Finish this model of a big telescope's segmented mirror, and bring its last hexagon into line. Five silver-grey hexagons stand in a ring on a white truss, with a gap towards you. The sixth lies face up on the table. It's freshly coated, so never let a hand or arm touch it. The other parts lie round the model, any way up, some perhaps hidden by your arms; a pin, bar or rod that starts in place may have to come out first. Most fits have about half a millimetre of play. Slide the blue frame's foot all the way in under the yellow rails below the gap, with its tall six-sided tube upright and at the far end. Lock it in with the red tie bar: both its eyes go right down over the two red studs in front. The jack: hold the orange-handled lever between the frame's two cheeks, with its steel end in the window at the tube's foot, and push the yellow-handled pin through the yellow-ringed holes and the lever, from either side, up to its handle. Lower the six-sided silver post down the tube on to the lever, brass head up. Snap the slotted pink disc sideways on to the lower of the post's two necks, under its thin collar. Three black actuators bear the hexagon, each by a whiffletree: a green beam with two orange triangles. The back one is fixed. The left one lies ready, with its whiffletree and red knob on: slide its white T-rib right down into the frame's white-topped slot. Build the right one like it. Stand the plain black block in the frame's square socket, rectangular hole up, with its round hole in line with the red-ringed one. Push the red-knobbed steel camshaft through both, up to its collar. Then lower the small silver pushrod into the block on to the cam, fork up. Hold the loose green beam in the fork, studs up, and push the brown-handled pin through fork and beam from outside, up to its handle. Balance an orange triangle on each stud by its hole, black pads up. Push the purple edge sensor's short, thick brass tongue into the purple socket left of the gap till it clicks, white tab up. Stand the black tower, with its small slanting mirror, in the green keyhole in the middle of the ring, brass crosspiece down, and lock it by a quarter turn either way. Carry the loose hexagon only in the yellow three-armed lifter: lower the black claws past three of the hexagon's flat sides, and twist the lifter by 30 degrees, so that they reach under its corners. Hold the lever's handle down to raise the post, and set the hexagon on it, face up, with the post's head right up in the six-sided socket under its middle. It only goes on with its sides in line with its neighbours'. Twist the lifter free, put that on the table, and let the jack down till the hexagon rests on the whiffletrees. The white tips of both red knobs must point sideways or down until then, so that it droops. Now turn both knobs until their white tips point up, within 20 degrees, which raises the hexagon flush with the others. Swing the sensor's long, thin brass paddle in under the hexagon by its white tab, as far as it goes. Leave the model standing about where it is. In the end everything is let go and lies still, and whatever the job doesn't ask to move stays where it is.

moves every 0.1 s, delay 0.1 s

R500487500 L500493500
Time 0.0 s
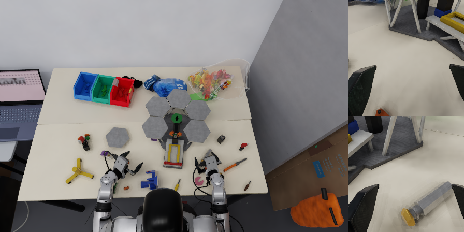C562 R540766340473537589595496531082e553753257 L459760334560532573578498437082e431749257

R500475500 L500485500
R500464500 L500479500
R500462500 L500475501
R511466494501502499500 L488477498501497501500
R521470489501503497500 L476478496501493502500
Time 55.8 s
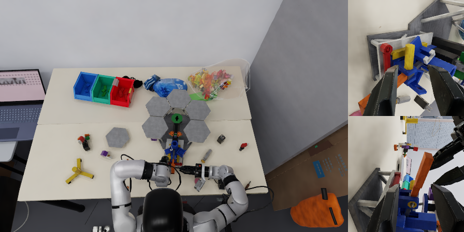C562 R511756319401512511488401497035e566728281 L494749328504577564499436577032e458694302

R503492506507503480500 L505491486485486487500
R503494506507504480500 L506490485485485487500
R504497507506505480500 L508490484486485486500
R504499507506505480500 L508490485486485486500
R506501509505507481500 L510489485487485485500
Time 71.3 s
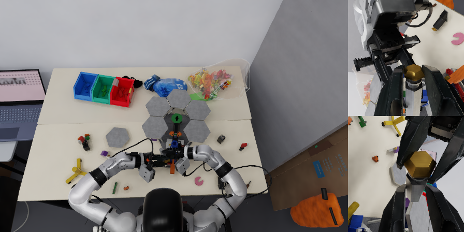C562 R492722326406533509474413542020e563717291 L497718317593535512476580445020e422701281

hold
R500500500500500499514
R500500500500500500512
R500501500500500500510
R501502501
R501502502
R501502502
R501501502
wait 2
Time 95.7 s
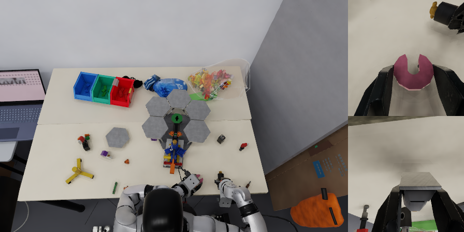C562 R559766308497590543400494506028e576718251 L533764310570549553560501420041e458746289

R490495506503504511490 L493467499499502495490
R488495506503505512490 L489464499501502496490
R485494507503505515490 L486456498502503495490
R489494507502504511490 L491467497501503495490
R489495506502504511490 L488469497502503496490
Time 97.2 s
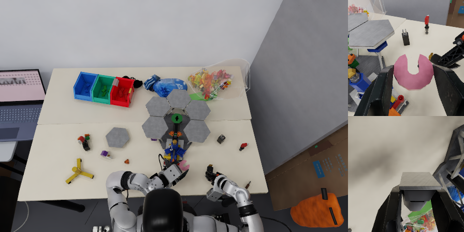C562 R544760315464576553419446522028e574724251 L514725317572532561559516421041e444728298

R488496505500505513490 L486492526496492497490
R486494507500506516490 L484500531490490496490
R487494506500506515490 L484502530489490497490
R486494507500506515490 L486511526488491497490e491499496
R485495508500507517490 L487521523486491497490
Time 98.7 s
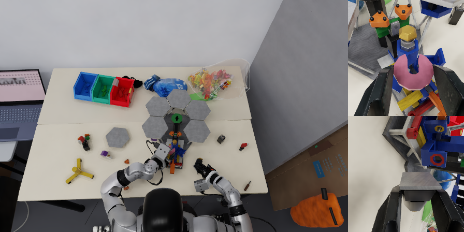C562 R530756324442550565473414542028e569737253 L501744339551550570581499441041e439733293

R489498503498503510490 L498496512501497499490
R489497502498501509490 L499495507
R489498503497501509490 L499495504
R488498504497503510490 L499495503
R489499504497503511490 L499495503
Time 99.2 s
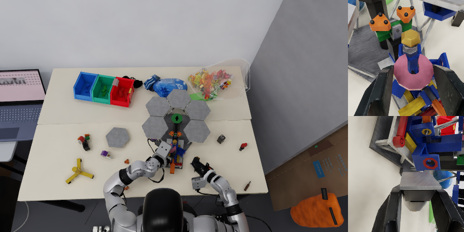C562 R527756326440544566487413547028e567740254 L501745341550550570582499442041e441734294

R489498502498502509490 L499495503
R491497501499500506490 L499495503
R494498500499500503490 L499495503
R494497499 L500496502
R494497499 L500497501
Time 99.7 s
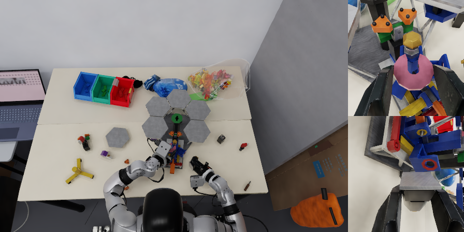C562 R525756327440543567496414551028e566742254 L501744342550550571582499443041e441733294

R494497499501498503490
R494497499501498502490
R495497499
R497498500
R498498500
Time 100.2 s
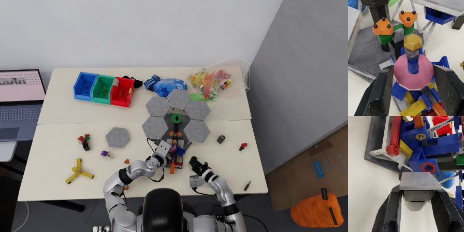C562 R524756327438542567496414550028e565742254 L501743342550549571582499443041e441733294

hold
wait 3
L500499500
L500499501500501500490
L501499502
L502500503
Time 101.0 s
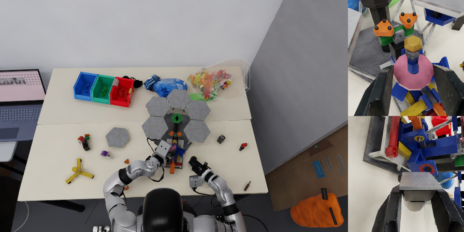C562 R524755327438541567496413550028e565743255 L501743342551549571582499443041e441733294

L502502504
L503502504
L503503504
L503502504
L503503504
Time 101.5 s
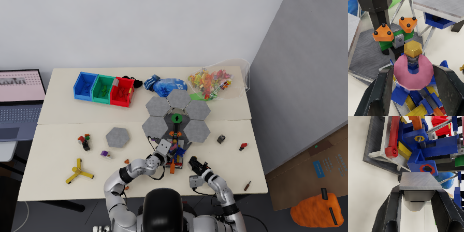C562 R524755327438541567496413550028e565743255 L502742343551549571581499442041e442732295

L500500500
L500500500500500500490
L500500498
hold
L499502497498500500490
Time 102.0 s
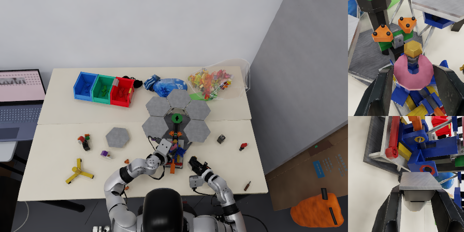C562 R524755327438541567497413550028e565743255 L502742343551549570581499441041e442732295

L497504496496499499490
L497503496497499499490
L498504497
L500503498
L500503499
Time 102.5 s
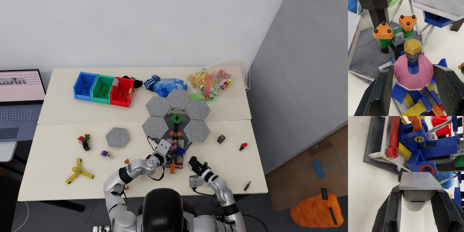C562 R524755327438541567497413550028e565743255 L502742343551550570582498442041e442732295

L500504499
L500504499
L500503499
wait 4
L500501499
L501502499
L501501499
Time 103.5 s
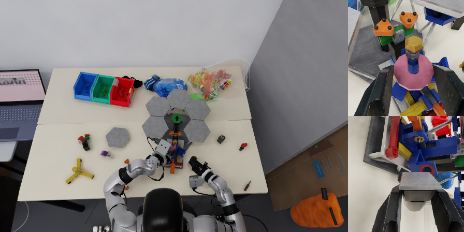C562 R524755327438541567497413550028e565743255 L501743342551550570582497443041e442733295

hold
L501500501
L502500502
L503500503
L503499504
L503497505
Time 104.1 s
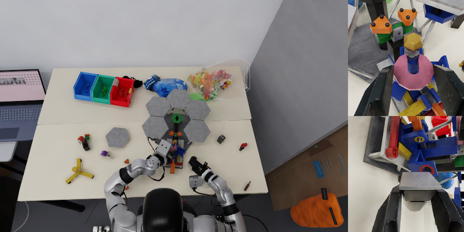C562 R524755327438541567497413550028e565743255 L502744342551551569582496443041e442733295

L500500500500500500490
L500500500
L500499499
hold
hold
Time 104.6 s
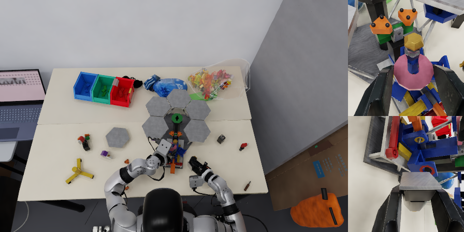C562 R524755327438541567497413550028e565743255 L502744343551552569582497442041e442733295

hold
hold
L500497499501500500490
L499494498502500501490
L499495498
L499496499
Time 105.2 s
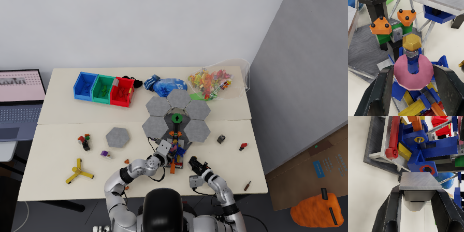C562 R524755327438541567497413550028e565743255 L502744342551551569582497442041e442733295

L498497501
L498497502
L498497502
L498498502
L499498501
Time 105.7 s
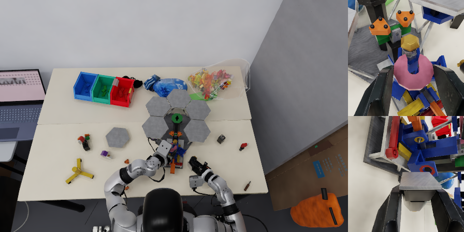C562 R524755327438541567497413550028e565743255 L502743342550551570582498442041e442733295

hold
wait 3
L499500501
L499500501
hold
hold
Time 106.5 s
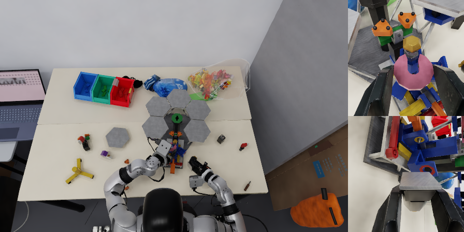C562 R524755327438541567497413550028e565743255 L501743342550551570582499443041e442732295

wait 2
L500500502
L501500503
L502500504
L503500504
L504500503
L504501503
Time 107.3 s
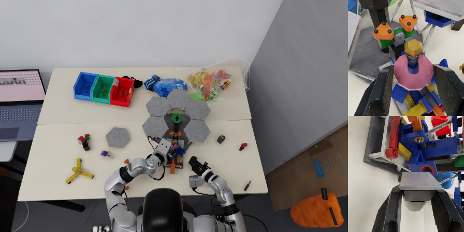C562 R524755327438541567497413550028e565743255 L502742343550551570582498443041e442732296

L504502504
L504502505
L500500500
L500500500500500500490
L501500498
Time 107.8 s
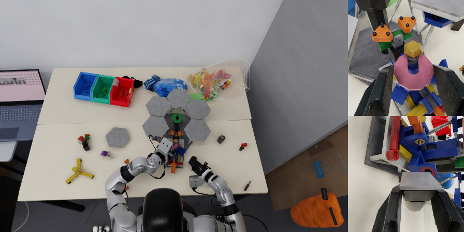C562 R524755327438541567497413550028e565743255 L503742344551551569581499442041e443731296

hold
hold
L499502497499499499490
L497503495498497499490
L498503496498498499490
L499502497
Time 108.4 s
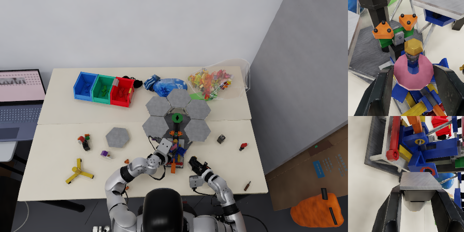C562 R524755327438541567497413550028e565743255 L502743343550551570582498443041e443732296

hold
hold
hold
hold
hold
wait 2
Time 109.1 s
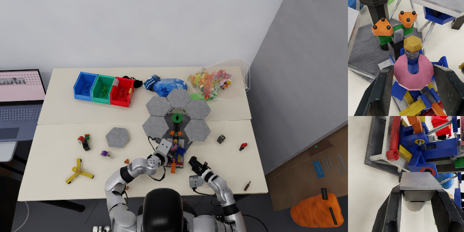C562 R524755327438541567497413550028e565743255 L502743343550552570582497443041e443732296

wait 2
L501500501
L502500503
L503501504
L504500504
L504499504
L504499505
L500500500500500500490
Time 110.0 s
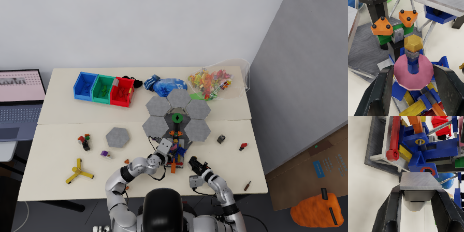C562 R524755327438541567496413550028e565743255 L502744343550553569582497443041e443732296

L500500500
L501499499
hold
hold
L500498499
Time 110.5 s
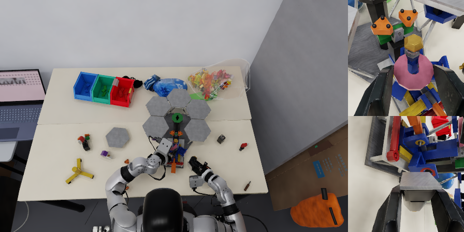C562 R524755327438541567496413550028e565743255 L502744343550553569582496443041e443732296

L499496498502500500490
L499496498
L499498498
hold
hold
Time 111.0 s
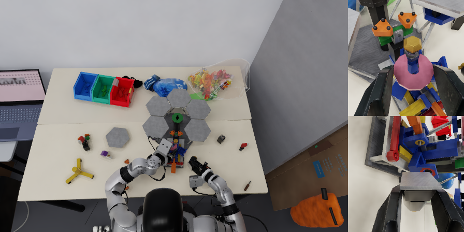C562 R524755327438541567496413550028e565743255 L502743343550552570582497443041e443732296

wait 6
L501500501
L502500502
L503500503
L504499504
L505498504
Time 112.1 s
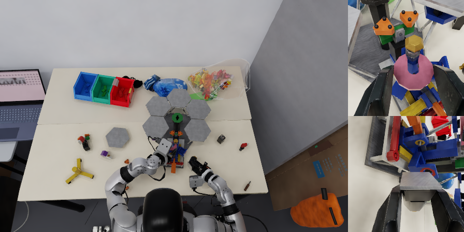C562 R524755327438541567496413550028e565743255 L502743343549552569583497444041e443732296

L505499504
L504500505
L505499505
L504499504
L503499502
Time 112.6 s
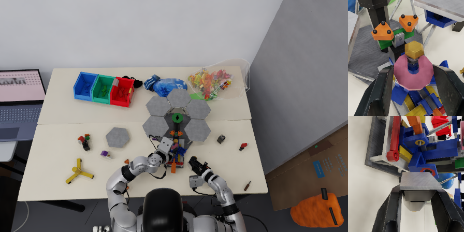C562 R524755327438541567496413550028e565743255 L503743345550552569583496444041e444732297

L502499501
L502499501
L502499501
L502499500
hold
hold
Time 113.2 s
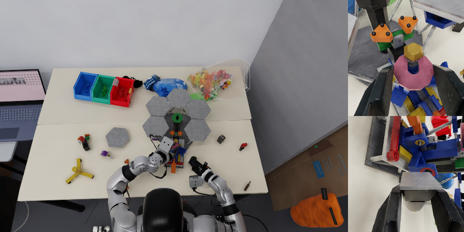C562 R524755327438541567496413550028e565743255 L504743345550552569582497443041e445731297

hold
L501499501
L502499503
L502499504
L502500504
L503500503
L503500503
L503500503
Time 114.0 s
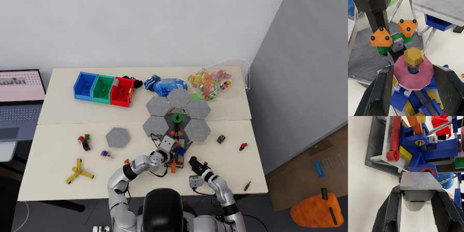C562 R524755327438541567496413550028e565743255 L505743346549552570582498443041e446731298

L502500504
L503500505
L504500506
L503500504
L502500502
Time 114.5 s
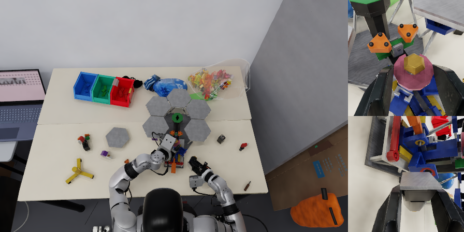C562 R524755327438541567496413550028e565743254 L506743348549552570582498443041e447730299

hold
hold
R503488501503504507490 L500499501501500500514
R507477502505508514490 L500500501501500500510
R509467504507511519490 L500500501501500500508
R508465506508512520490
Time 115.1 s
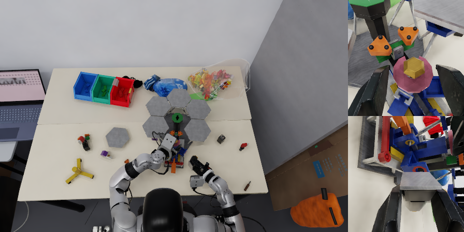C562 R525751327438533571508412548028e564744253 L506743349549551570582498443051e447730299

R508466507508512520490
R508468507507512520490
R508469507506512520490 L497497496
R507469507505511521490 L494495492
R506470507505511521490 L492493489
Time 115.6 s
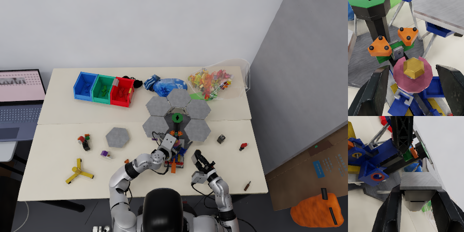C562 R527737330446507584542416534028e560748251 L506742348549551571582499443051e447730299

R506472506504511521490 L491493488
R506474505503511521490 L491493488
R506476505503511521490 L491493488
R505480504502510519490 L484491482500499497490
R503485503500508517490 L477488477501499495490
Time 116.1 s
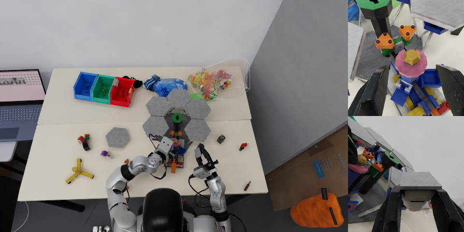C562 R531725333463487592572433520028e553753254 L502739344549550571582499443049e443730297

R500490502499506514490 L477485475503499494494
R499491502499506514490 L472485479505497497500e479507482
R499492503498506514490 L468488482507495500500e477506479
R499493503498506513490 L465490485508494502500
R501499505496507512490 L462492488509492504500
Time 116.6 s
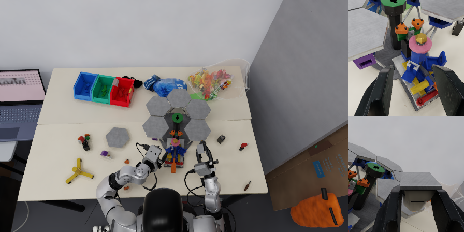C562 R532719335478481596587452511028e547756259 L490733335547543577585500448041e433732289

R503505507494509512490 L462493489510492505500
R503506508493508510490 L465494491509492506500
R501506508493508509490 L464496492507492507500
R500504509493509509490 L461500493505492508500e476487466
R499504509493510509490 L456503493503491509500e476486460
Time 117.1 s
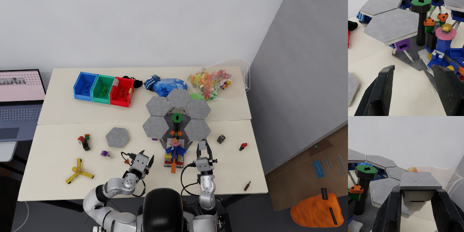C562 R534719338493486599595469502028e541756267 L474732330534538586590514459041e424731278

R497498514493510509490 L459501501501491504500
R495493519494510508490 L460499509500489500500
R494489522494511508490 L457501515498487500500
R494497527490509508490 L454503518497486499500
R493500531488507508490 L455504519497485498500
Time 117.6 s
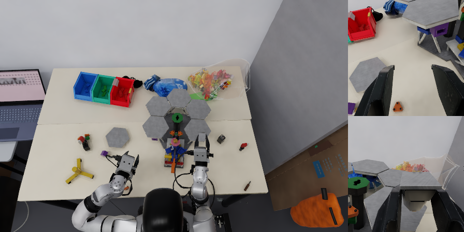C562 R533715346511493599598483488028e533751283 L457732331520538590594517471041e418729265

R492502534486505508490 L455505519497485496500
R496503523490504505490 L469505512497489497500
R492503521490502505490 L468508511496489497500
R486503524489500506490 L465510512496488496500
R480499530488499507490 L457511515496485495500
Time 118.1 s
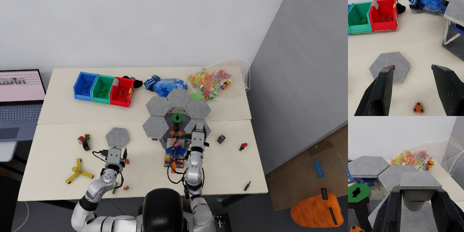C562 R531715357517511598598493484028e524742294 L443733337507540591599511488041e418729264

R478505529486498506490 L456514514495485494500
R474506527486497506490e474470511 L456516512495485494500
R471505525487496505490e475469508 L457516512495485494500
R471505522488496503490 L458520510495486494500
R474505520489496501490 L459522508494486495500
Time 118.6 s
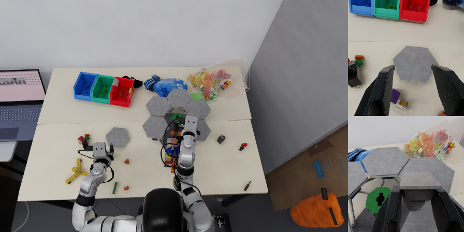C562 R521717369511534593599503487028e514729300 L425739343492546589600501509041e418730264

R472504518490496501490 L458524506494486495500
R479501512494496500490 L472517503495490497500
R479498510497496498490 L473519501495490498500
R482497510499497497490 L471523500494490498500
R480494512499496497490 L465527501493488497500
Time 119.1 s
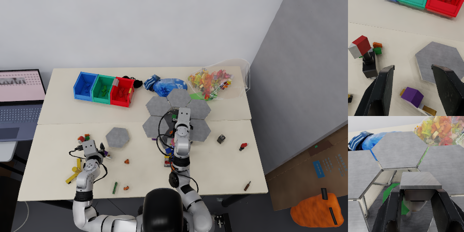C562 R513722374507548587599505490028e510720302 L412747345481552583597495525041e419731266

R482498509500496497490 L467527499493489498500
R488501506501497497490 L472526497493490499500
R492499504503498497490 L477522496494492500500
R493495503503498497490 L485514497496495500500
R494494502502498497490 L488511497497496501500
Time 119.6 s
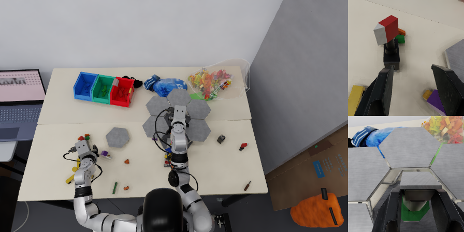C562 R509725377505551586600504492028e510717302 L401757345472560575592494539041e420731269

R494495501502498497490 L490511497497497501500
R496494500502499497490 L490511497496497501500
R497491500502499497490 L492508497497497501500
R497491500502499496490 L493507497497498501500
R497492500502499497490 L493507497497498501500
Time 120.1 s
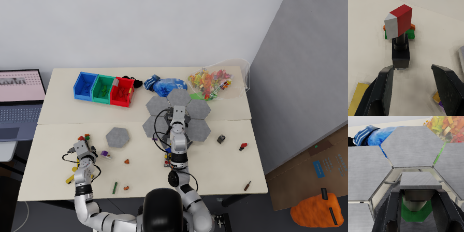C562 R508726377504551586600504493028e510718302 L398761345469562572590495542041e421731271

R498493500502499498490 L491507497497497501500
R498493501 L492508497497497501500
R499494501 L494507497
R500497501 L495504497
L496502497
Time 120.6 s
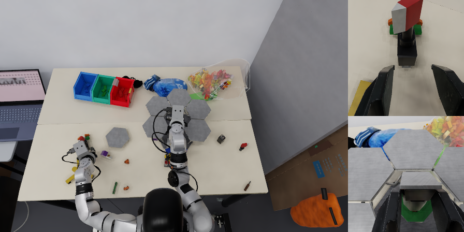C562 R507724377504550587600502494028e510717302 L396763345467565569589497545041e421732272

L497501498
L497501498
L497501497
L498500498
L498500498
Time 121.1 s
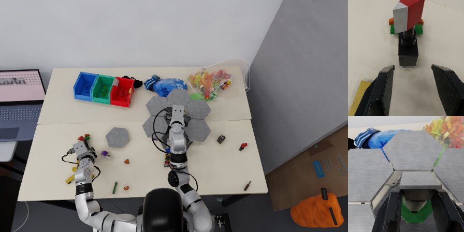C562 R508724377505549587600502494028e510717302 L396764344467564569589497545041e421732272

L498500498
L498500498
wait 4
R500499500
R499498500
R499498500
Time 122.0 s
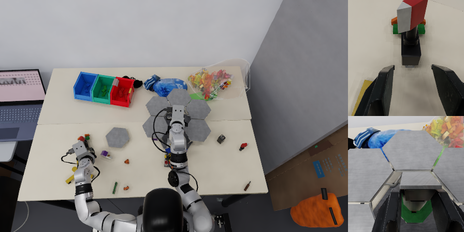C562 R508724377505550587600502494028e510717302 L395764344466565569589498546041e421731271

R499498500
R499499500
R499500500
R499502500
R499504500
R499505500
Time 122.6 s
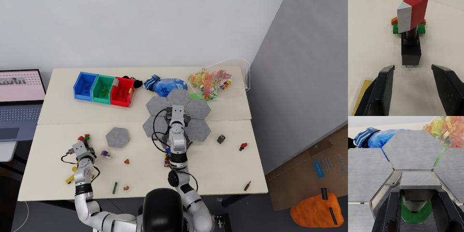C562 R508725378505550587600502494028e510717302 L395764344466565569589498546041e421731271

R499504500
R499504500
R499504500
R498506500
R498507500
